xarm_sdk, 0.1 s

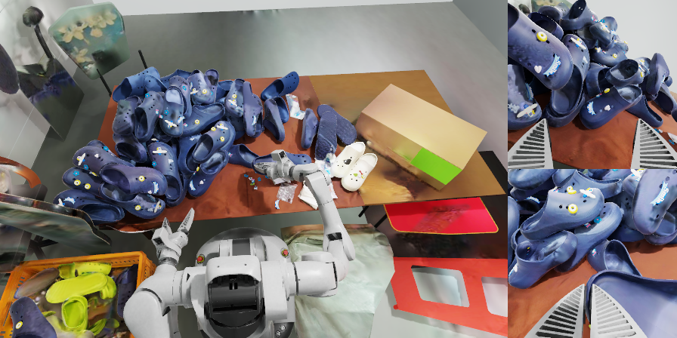R 616 -106 164, 55 61 -56, 61 -76 -22, 7. L 354 254 206, 93 -1 -36, 12 -93 34, 119. Camera -146 -40 1298, 55 -4 -84, -7 -100 -1
right.set_servo_cartesian([615.7, -105.7, 164.5, -158.4, -52.7, 21.4])
right.set_gripper_position(53)
left.set_servo_cartesian([354.3, 253.7, 205.6, 136.6, -60.0, 46.6])
left.set_gripper_position(840)

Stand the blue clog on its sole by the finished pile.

right.set_servo_cartesian([600.0, -85.1, 160.2, -157.9, -52.4, 21.0])
right.set_gripper_position(0)
